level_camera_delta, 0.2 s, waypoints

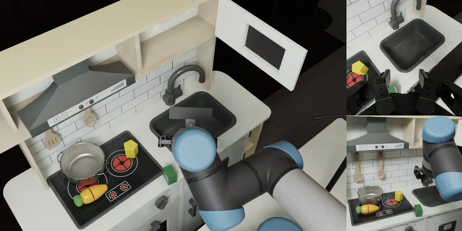R 32 760 548, -2 78 62, 100 4 -2, 50. Camera 914, 0 77 64, 100 0 0

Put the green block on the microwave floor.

R482555455510473497500
